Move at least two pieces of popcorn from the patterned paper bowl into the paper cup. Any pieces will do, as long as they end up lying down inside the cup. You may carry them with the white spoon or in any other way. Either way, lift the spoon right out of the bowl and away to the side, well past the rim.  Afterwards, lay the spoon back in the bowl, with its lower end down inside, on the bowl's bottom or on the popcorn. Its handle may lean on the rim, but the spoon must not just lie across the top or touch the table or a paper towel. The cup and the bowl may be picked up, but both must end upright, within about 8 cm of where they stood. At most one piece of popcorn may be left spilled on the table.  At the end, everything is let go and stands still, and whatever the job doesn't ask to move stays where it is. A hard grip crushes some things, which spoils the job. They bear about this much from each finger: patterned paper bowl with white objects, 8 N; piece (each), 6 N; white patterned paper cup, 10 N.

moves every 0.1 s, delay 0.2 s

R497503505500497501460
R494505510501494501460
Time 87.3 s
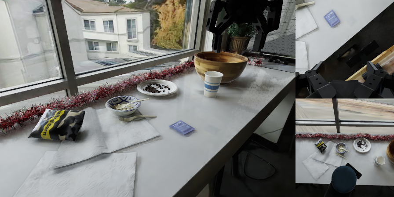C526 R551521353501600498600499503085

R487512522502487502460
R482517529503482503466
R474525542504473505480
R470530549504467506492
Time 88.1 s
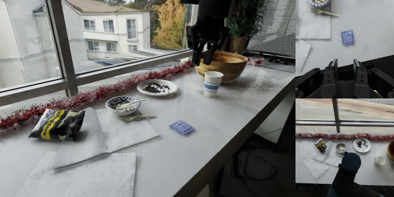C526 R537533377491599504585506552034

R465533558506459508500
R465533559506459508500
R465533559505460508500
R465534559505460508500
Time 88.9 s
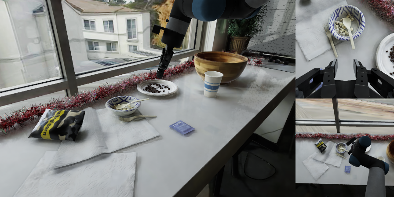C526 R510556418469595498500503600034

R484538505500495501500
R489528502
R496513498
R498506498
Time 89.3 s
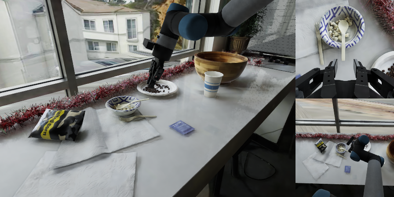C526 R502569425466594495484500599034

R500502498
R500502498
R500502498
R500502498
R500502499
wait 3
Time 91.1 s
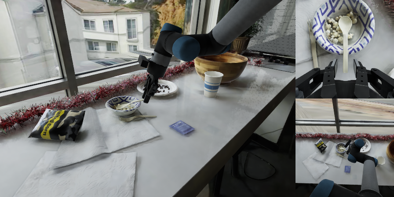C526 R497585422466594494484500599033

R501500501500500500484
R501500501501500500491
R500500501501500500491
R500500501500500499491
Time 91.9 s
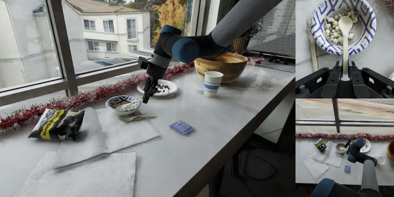C526 R497586422466594494484501599010

R500493500
R500487500
R501476506503495500491
R502469512506491499491
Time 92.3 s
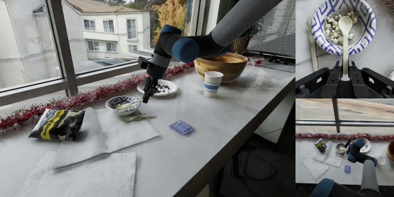C526 R497585422466594493484501599010

R502471520510483497491
R501479523512479496491
R499486525513475496491
R498488524512475496491
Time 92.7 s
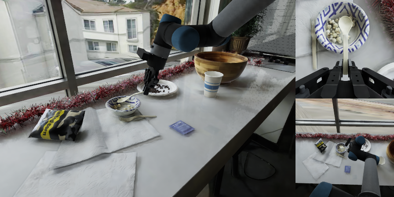C526 R498577427469595496470494595010

R497488522512475496491
R495488520512476496491
R495491515510481497491
R495493512508485497491
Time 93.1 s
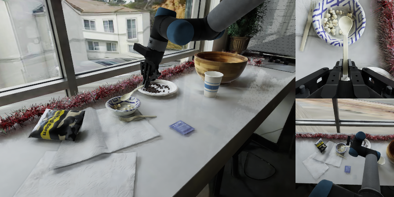C526 R497572435473596502442482580010

R497496506504492498491
R498498503502496499491
hold
hold
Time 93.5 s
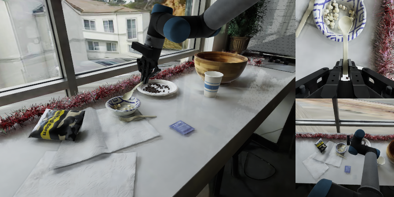C526 R496570439476597506429478567010

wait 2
R499503498504499500491
R498507497507498500491
R498509496510498500491
R498508496510498500491
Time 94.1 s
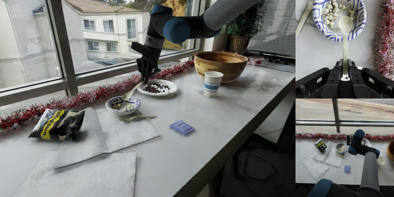C526 R496571438476597508429476566010

R500510497507499500491
R500511498503499500491
R500510498502500499491
R499508495503501497491
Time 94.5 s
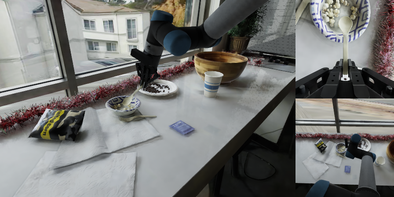C526 R495575437475595518427470562010

R494508483501500499491
R489510472497500502491
R484508463496499503491
R482504462
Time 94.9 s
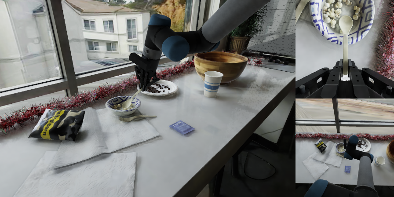C526 R494578434477595519427470561010

R488503477491500503491
R496506494482500507491
R502505505476501508491
R502504503477501507491
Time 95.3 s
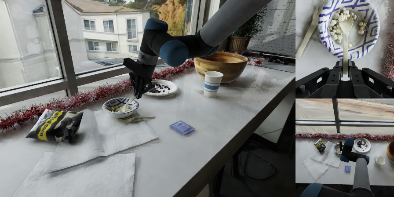C526 R489581423473596511428473564010

R500500501480501504491
R500497500483501504491
R501497503482500504491
R503498507480500505491
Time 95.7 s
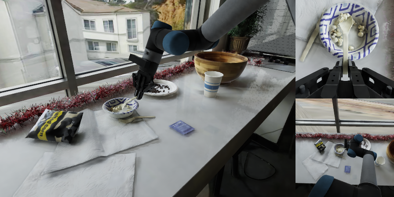C526 R489582424466593485430486570010

R503502510477500508491
R503504509477501511491
R503503507480501512491
R502499506484501510491
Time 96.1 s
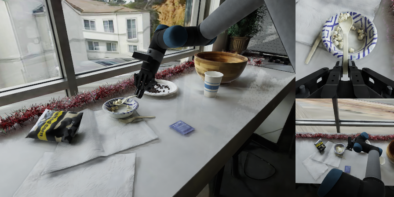C526 R490582426460583461431500572010

R502498504491501505491
R501499502496500502491
hold
hold
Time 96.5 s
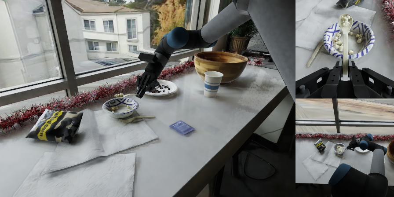C526 R490582428452570448431506572010

hold
hold
R504497502501502500491
R509494502
R520485504503505499491
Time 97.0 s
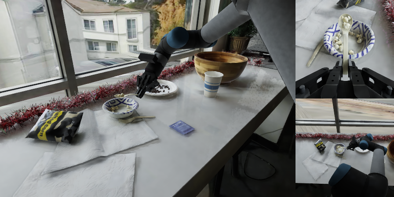C526 R490582428452570448431506572010

R528477505504507498491
R543466507506511497491
R551459508507513497491
R563454509508515497491
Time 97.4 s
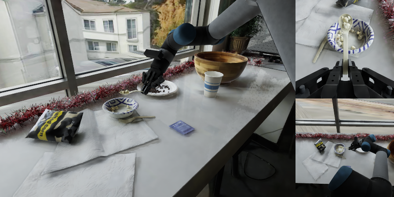C526 R498578429450573453436505577010

R568453509508517497491
R575463509507519497491
R579471509505520496491
R581484509503521497491
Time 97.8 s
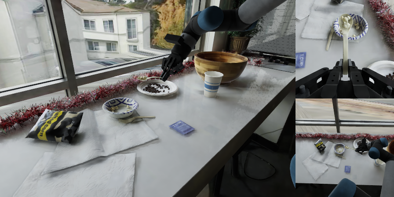C526 R520563433445578470452499587010

R581490508501521497491
R580496507501521498491
R579496507501521497491
R577496507501521497491
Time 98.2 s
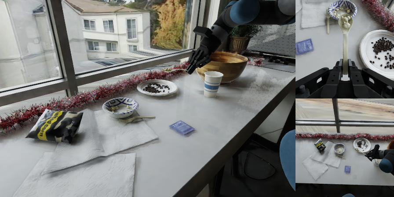C526 R549557437443581488476498597010

R576496507501521497491
R574498508500520497491
R572500509500519496491
R565503510500516496491
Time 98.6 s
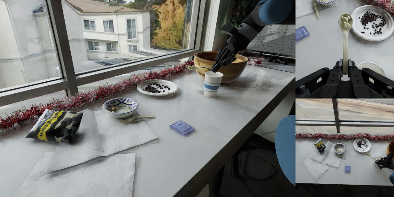C526 R576557441444583503502497600010

R559505509500513495491
R546506508499510496491
R538506507499508496491
R525504505500505498491
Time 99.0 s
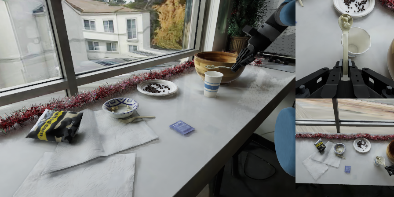C526 R599558445450586513521497598010

R517503503500503498491
R507501501
R504500501
hold
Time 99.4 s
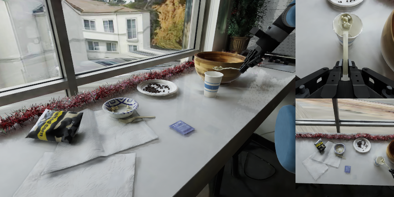C526 R608560447454587515526497596010

hold
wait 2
R500497501499500497491
R500495502497500493491
R499491504494500487491
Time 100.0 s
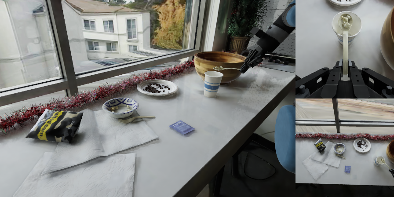C526 R608560447454588515527497596010

R498488505492500483491
R495490505492500480491
R494494503493500479491
R491499502493500479491
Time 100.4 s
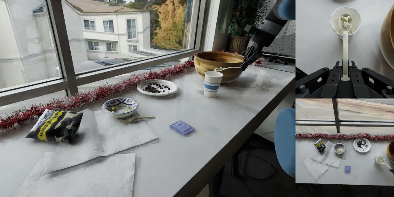C526 R608557448469595509527500596010

R490500503494500479491
R487502504494500479491
R486502504494500479491
R484500504494500479491
